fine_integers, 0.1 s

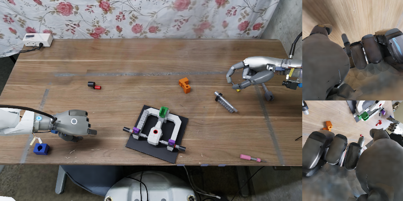R 492 -284 263, -32 66 -68, -95 -22 23, 20, tips -49 -139 237, -47 -166 236, -18 -133 140, 0 -134 138, 15 -145 126. L 390 252 72, 27 -1 -96, 43 -89 13, 27, tips -61 146 218, -62 183 219, -27 150 121, -12 153 121, 8 162 108. Camera 32 1 866, 55 -1 -84, -1 -100 0
49165,-28396,26270,-19688,17267,10587,1978,-4912,-13863,23737,-4735,-16603,23636,-1813,-13342,13952,34,-13378,13767,1497,-14456,12583,39018,25168,7167,29568,6992,4038,2685,-6113,14576,21840,-6226,18258,21910,-2740,14973,12090,-1172,15278,12084,766,16232,10822

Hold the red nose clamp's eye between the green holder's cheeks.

49165,-28396,26269,-19696,17285,10567,2217,-4874,-13942,23710,-4699,-16514,23597,-1815,-13345,13947,34,-13378,13766,1494,-14465,12576,40226,28344,7781,29859,7221,4786,2577,-6116,14574,21841,-6228,18262,21911,-2743,14977,12082,-1169,15273,12092,766,16232,10822
